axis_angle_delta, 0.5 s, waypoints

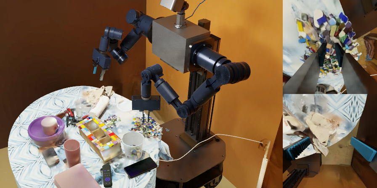R 307 -433 130, 28 -1 -96, -1 -100 1, 91. L 242 32 37, -1 0 -100, -83 56 0, 21. Camera 1127 1303 1279, -46 -69 -56, -83 56 0

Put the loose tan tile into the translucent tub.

right position: 0.0 0.0 0.0; rotation: -0.93 0.14 -0.34 0.1
left position: 0.1 0.0 -0.7; rotation: 0.88 0.44 0.17 0.2; gripper: 2.9
